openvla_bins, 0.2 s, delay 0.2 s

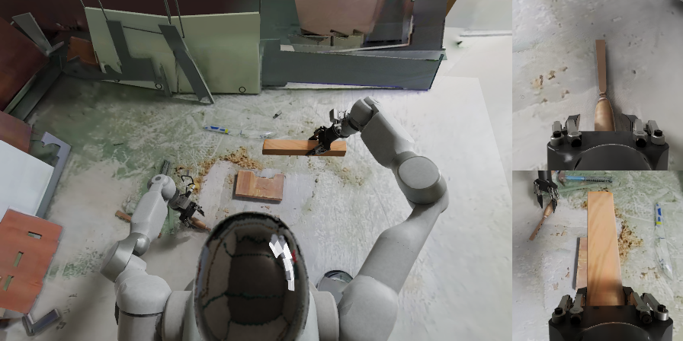R 195 -82 1308, -52 34 79, 5 -91 42, 44. L -248 227 1508, 35 54 76, -49 80 -35, 61. Camera 1506, 2 -42 -91

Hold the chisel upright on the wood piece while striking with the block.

128 128 128 128 128 128 0 126 130 132 128 127 128 164
